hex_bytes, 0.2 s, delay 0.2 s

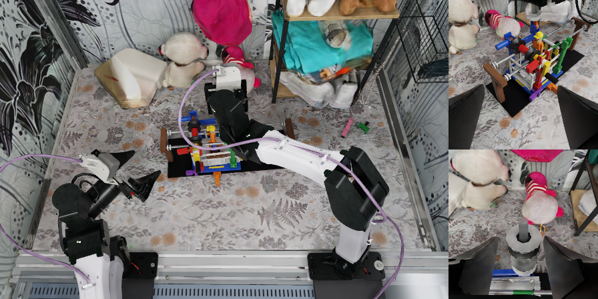R -22 717 583, -9 17 98, 100 -1 10, 56. L -230 730 371, 62 -1 78, 78 0 -62, 89. Camera 963, -3 87 49, 100 3 0

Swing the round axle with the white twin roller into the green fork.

8008008008008008006D9800800800800800800000
